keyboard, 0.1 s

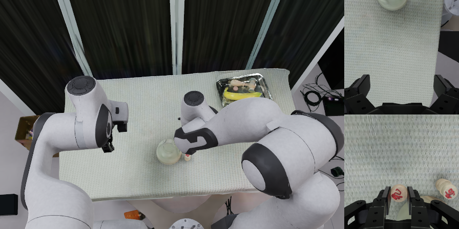R 62 1087 445, 0 100 -1, -4 -1 -100, 22. L -229 852 347, 0 100 -1, 8 -1 -100, 85. Camera 1164, -1 89 45, 100 2 0

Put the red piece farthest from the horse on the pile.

R> a1 r1 s8 x22
